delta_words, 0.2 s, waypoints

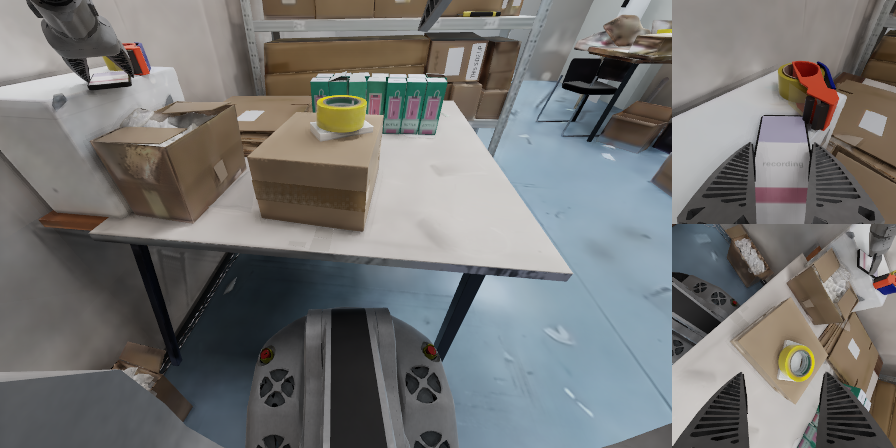R 99 -9 503, -42 84 34, -49 -53 69, 99. L -526 112 702, -42 59 69, 85 0 52, 75. Base. Camera 1162, -1 63 78, 100 2 0

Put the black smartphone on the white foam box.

R right 0 tipaway 0 open 1 L left 4 up 1 near 4 tipaway 0 close 41 B500500500
